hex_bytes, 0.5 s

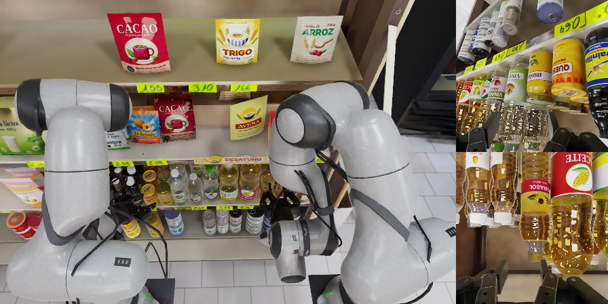R 174 989 594, -2 21 98, -100 0 -2, 45. L -302 1062 577, 56 51 65, -79 9 61, 63. Camera 872, 0 80 61, 100 0 0

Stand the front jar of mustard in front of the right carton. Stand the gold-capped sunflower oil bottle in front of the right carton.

8008008008008008008038087FE8007FC7FE7F7497
